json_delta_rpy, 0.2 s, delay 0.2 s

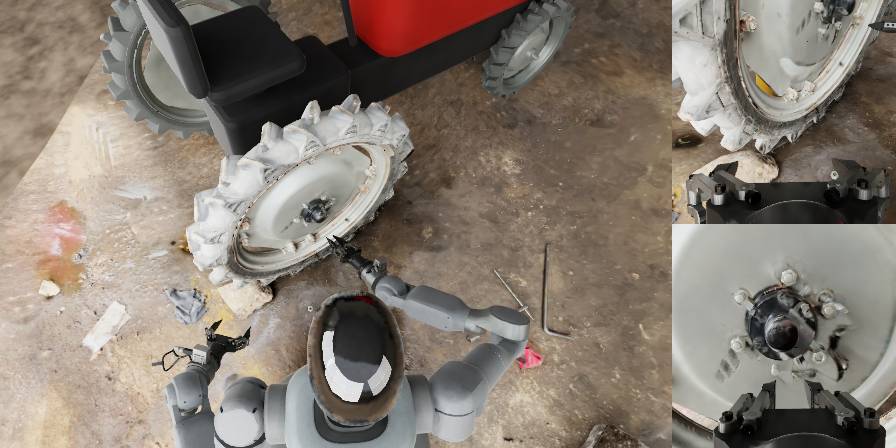R 590 24 392, 76 62 -18, 53 -76 -39, 29. L 291 335 380, 77 -22 -60, -25 -97 3, 97. Camera -99 35 1645, 51 -2 -86, -2 -100 1

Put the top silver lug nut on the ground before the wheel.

{"right": {"position": {"x": 22.8, "y": 1.0, "z": 28.5}, "rotation": {"roll": 4.6, "pitch": -1.3, "yaw": -2.7}, "grip": 0.31}}
